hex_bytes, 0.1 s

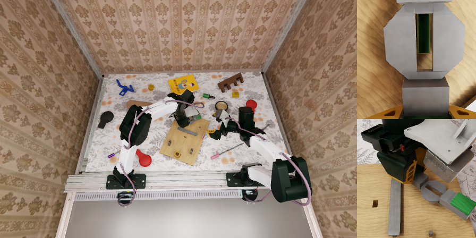R 150 812 428, -84 39 38, 41 -2 91, 93. L 6 910 487, 17 98 5, 39 -2 -92, 24. Camera 958, -2 87 49, 100 3 0

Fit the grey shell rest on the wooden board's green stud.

8008008008008008000008058018138087F9809FFF
